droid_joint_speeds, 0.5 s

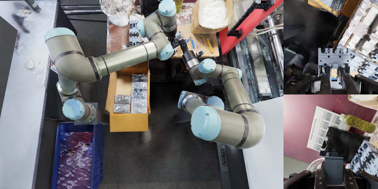R joints 74 -113 147 -35 -306 -289, 439 -241 249, 94 34 0, 12 -32 -94, 30. L joints 25 -66 77 -117 -92 -3, 418 -187 259, 9 -26 -96, 88 47 -4, 20. Camera -143 21 1109, 24 -1 -97, -3 -100 0

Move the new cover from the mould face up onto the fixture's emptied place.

[0.00, 0.00, 0.00, 0.00, 0.00, 0.00, 0.38, 0.00, 0.00, 0.00, 0.00, 0.00, 0.00, 1.00]
